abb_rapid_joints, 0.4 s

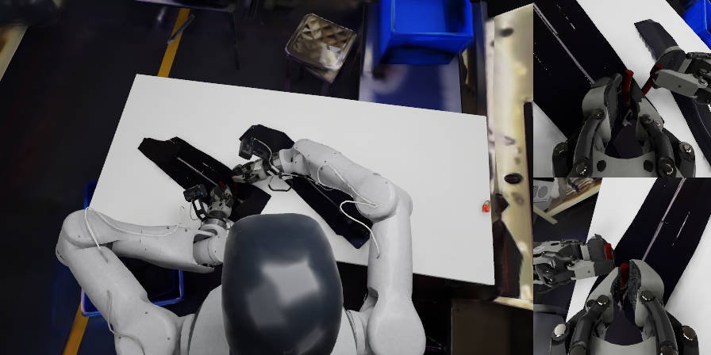R joints -168 81 133 -61 31 -51 2, 455 109 93, -13 92 -36, 88 -6 -48, 9. L joints -5 -46 41 -129 -70 25 75, 420 144 78, 90 -11 -43, 15 -84 53, 9. Camera 74 6 1144, 34 0 -94, -2 -100 -1
T_ROB_R: MoveAbsJ [-168.2,81.2,133.1,-60.8,31.0,-51.4,1.8], vmax, fine, tool0;
T_ROB_R: g_MoveTo 8.6;
T_ROB_L: MoveAbsJ [-4.7,-46.0,41.3,-129.3,-70.2,24.9,75.0], vmax, fine, tool0;
T_ROB_L: g_MoveTo 9.2;

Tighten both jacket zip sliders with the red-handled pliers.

T_ROB_R: MoveAbsJ [-165.8,84.0,132.4,-59.0,31.4,-51.7,6.2], vmax, fine, tool0;
T_ROB_R: g_MoveTo 0.0;
T_ROB_L: MoveAbsJ [-9.2,-44.4,40.6,-130.5,-71.4,30.1,66.9], vmax, fine, tool0;
T_ROB_L: g_MoveTo 0.0;
